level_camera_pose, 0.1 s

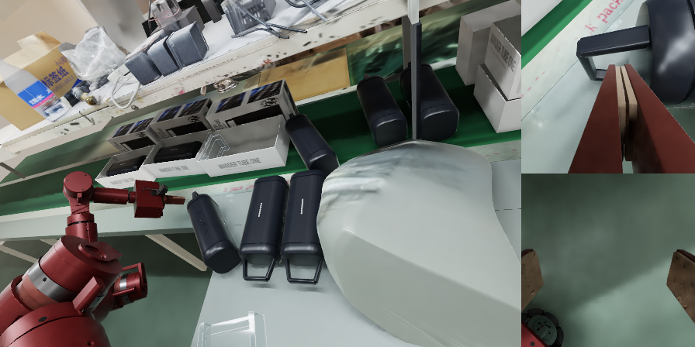R 416 858 -214, 23 93 28, 77 0 -64, 74. L -533 499 514, 55 79 28, 45 0 -89, 0. Base. Head 46 56. Camera 628, -31 66 69, 91 42 0
R604715197523593528577500436074 L367625378555579528545500411000 B500500500 E500500

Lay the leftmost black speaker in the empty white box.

L367626379554580527545500411000 E499499
